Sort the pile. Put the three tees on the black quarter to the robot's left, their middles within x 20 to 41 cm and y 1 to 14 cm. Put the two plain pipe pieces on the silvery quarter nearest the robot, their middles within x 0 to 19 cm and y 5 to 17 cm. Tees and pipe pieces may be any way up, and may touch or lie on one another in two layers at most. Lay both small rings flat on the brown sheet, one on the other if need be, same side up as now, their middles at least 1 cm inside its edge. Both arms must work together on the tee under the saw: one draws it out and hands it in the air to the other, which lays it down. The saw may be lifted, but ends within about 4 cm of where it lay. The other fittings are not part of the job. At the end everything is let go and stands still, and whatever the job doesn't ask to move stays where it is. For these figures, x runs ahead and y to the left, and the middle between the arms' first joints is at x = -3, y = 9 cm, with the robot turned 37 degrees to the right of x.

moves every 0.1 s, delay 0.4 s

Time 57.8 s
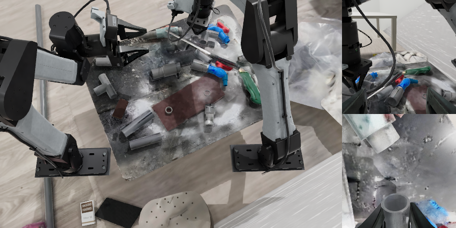C572 R524674386499600505531496595024 L486636345599500513513495401058

R474438470511486545490
R463444476512484550490
R456452477512482553490
R455455474511481554490
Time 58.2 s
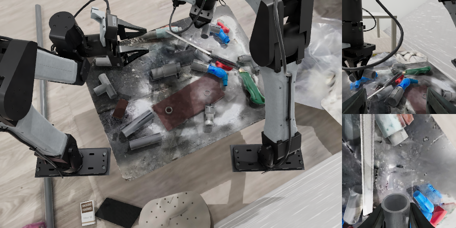C572 R523660377484599505528500596024 L486636345599500513513495401058

R456450472510481556490
R456441473511482559490
R458436473510482560490
R461434470507482560490
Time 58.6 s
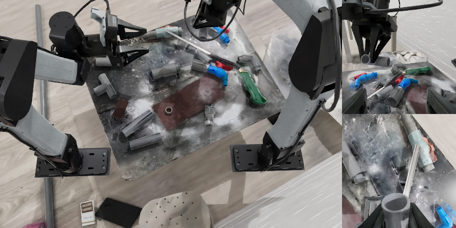C572 R516646365441580506516505599024 L486636345599500513513495401058

R468437475506484553490
R473440478505485546490
R480448484506488534490
R486457485507490525490
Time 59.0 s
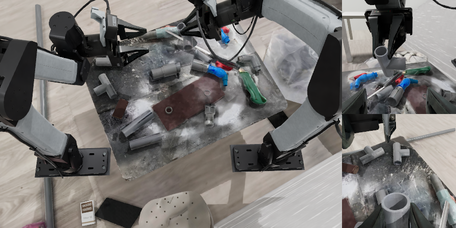C572 R505635354408539499501507600024 L486636345599500513513495401058

R491467487506491518490
R495476490505493511490
R497484497504496507490
R498493500503498504490
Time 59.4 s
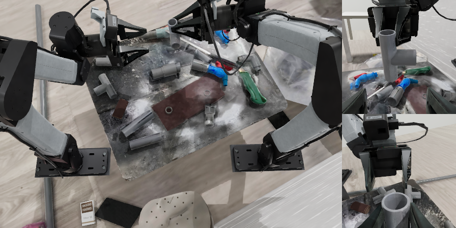C572 R500625351401510493493506600024 L486636345599500513513495401058

R498498501
R498502502
R498504503
R498505502
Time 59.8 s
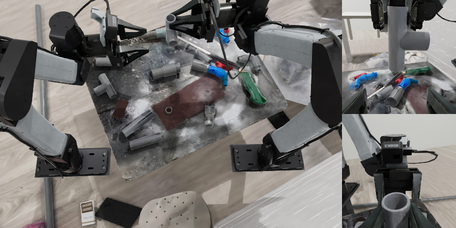C572 R500618348401501488488501599024 L486636345599500513513495401058

R498503501
hold
hold
hold
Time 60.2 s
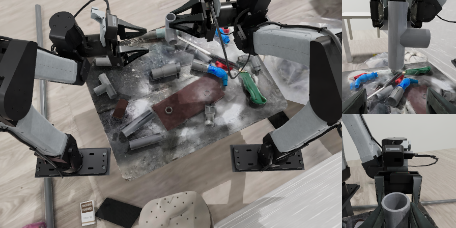C572 R499618348401500487487501599024 L486636345599500513513495401058

hold
hold
L512499501
L524499503
